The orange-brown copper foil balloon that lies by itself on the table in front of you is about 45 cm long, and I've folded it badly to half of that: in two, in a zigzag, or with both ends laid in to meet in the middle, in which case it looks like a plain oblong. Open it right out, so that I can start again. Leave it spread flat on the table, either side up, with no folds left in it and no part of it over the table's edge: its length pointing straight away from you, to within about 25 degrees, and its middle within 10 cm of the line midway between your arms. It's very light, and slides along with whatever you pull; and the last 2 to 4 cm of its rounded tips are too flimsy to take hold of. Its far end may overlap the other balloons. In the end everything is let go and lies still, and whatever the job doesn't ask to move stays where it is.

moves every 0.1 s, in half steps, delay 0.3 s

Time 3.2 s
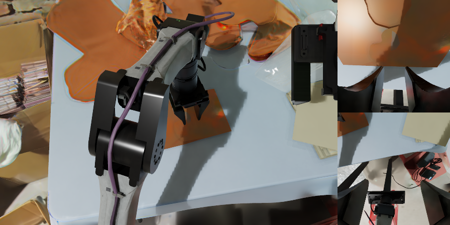C559 R554603318503589546600500494087 L503671349500600499596500529033

hold
L500506500
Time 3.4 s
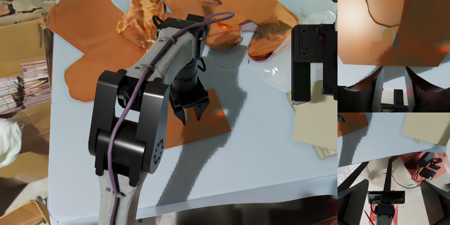C559 R554603318503589546600500494087 L503671348500600499596500529033

L500512500
L500514500
L503514506
L506516509
L506518513506502499500
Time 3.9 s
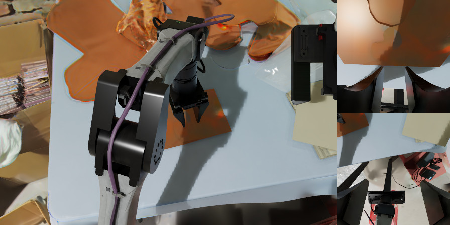C559 R554603318503589546600500494087 L502672347499600497596501529033

L507520515508502499500
L509522517508502499500
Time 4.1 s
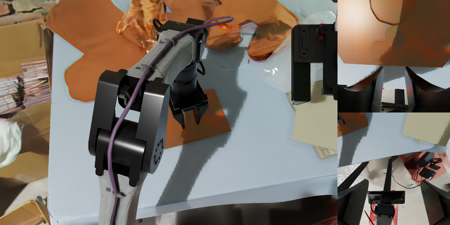C559 R554603318503589546600500494087 L502672346499600496596502529033

L509522515508502499500
L509522517508502499500
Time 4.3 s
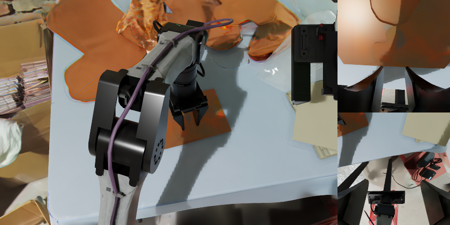C559 R554603318503589546600500494087 L502673346499600496596502529033

L507522517508502499500
L506522519508500499500
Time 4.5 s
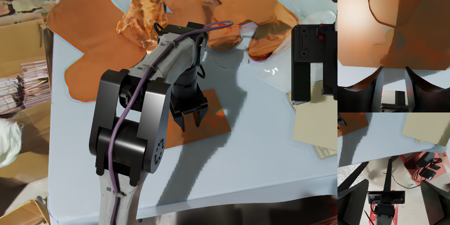C559 R554603318503589546600500494087 L502675346499600496596502529033

L505524517508500499500
L505524517508500499500
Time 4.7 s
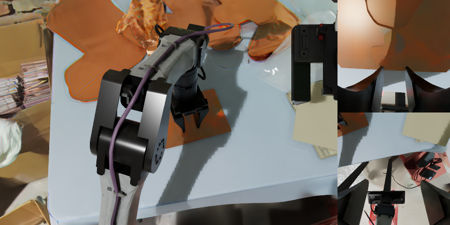C559 R554603318503589546600500494087 L502676345499600495596502529033

L505524517508500499500
L506522519510500498500
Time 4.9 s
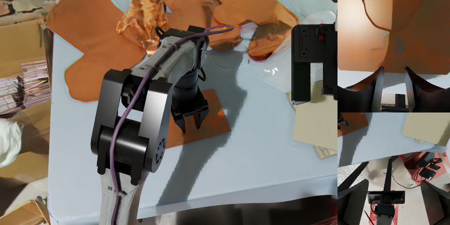C559 R554603318503589546600500494087 L502677346499600495596503529033

L506522519510500498500
L500500500500500500500
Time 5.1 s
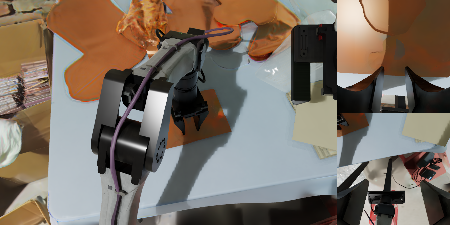C559 R554603318503589546600500494087 L502678345499600495596503529033

L500500500
hold
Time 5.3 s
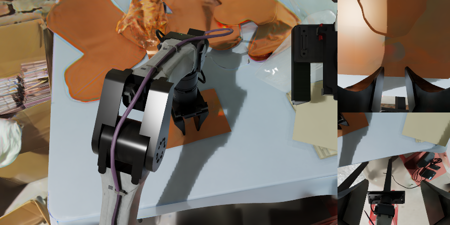C559 R554603318503589546600500494087 L502679345499600495596503529033

hold
L500498502
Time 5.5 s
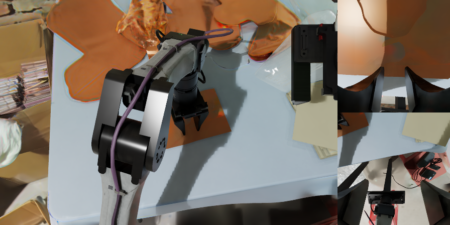C559 R554603318503589546600500494087 L502679345499600495596503529033

L500496502
L500496502
L500496502
L500496502
L500496502
L500496502
L500496502
L500496502
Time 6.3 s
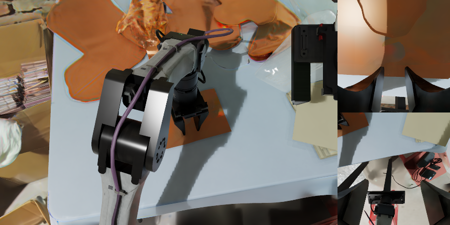C559 R554603318503589546600500494087 L502679345499600495596503529033

L501498504
L501498506
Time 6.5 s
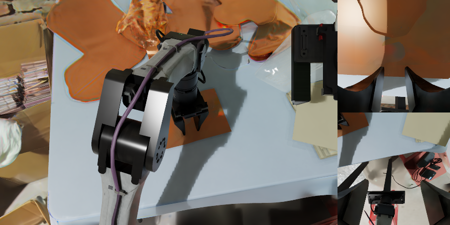C559 R554603318503589546600500494087 L502679345499600495596503529033

L501498508
L501500506
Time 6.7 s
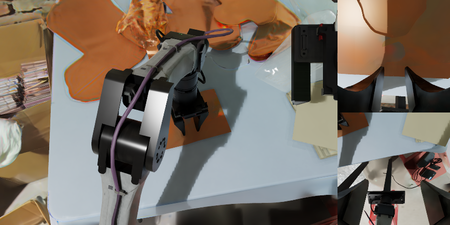C559 R554603318503589546600500494087 L502679345498600494596503529033

hold
hold
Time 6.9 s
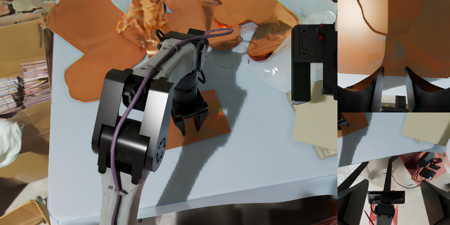C559 R554603318503589546600500494087 L502678345499600495596503529033

hold
hold
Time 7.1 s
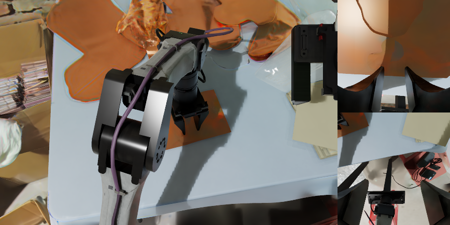C559 R554603318503589546600500494087 L502678345499600495596503529033

L500500502502500500468
L500500502502500500468
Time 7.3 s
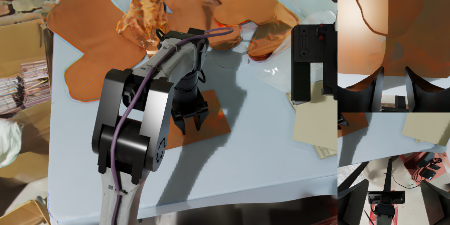C559 R554603318503589546600500494087 L502678345499600495596503529033

L500500502502500500484
L500500502502500500493
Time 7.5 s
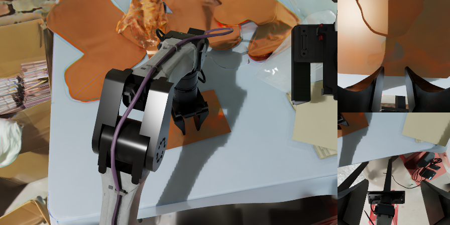C559 R554603318503589546600500494087 L502678345499600495596503529025

L500500502502500500493
L500500502502500500493
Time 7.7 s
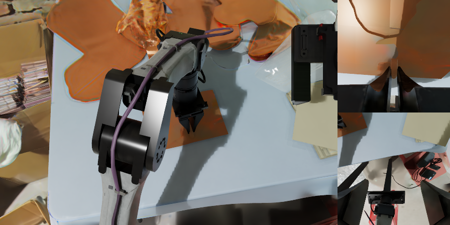C559 R554603318503589546600500494087 L502678345499600495596503529008

hold
hold
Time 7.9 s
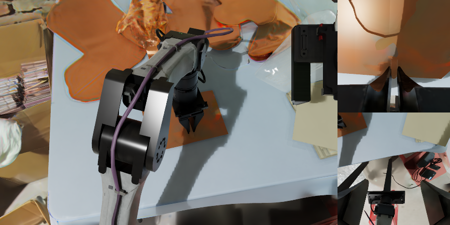C559 R554603318503589546600500494087 L502678345499600495596503529008

hold
hold
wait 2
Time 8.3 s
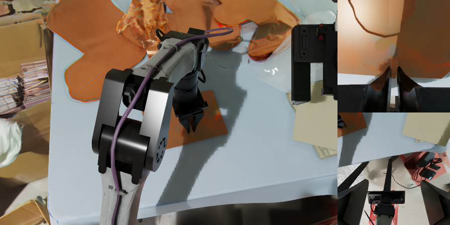C559 R554603318503589546600500494087 L502678346499600495596503529008

hold
hold
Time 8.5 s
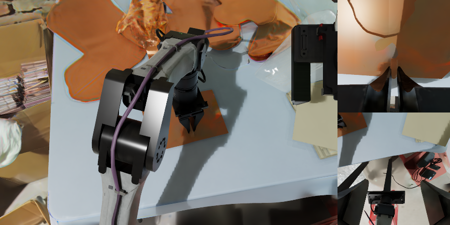C559 R554603318503589546600500494087 L502679346499600495596502529008

L500468500506500499493
L502440500509500496493
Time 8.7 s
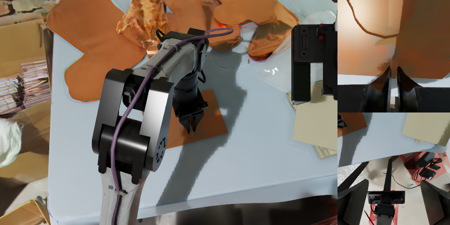C559 R554603318503589546600500494087 L502679346499600495596502529008

L506390501513500494493
L513346502515500491493
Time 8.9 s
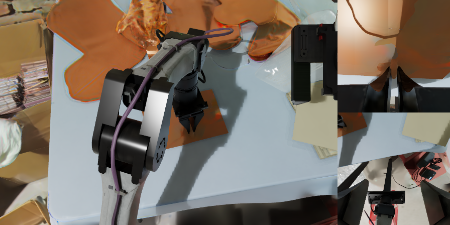C559 R554603318503589546600500494087 L502679346499600495596502529008

L524316498516486487493
L535306492515474483493
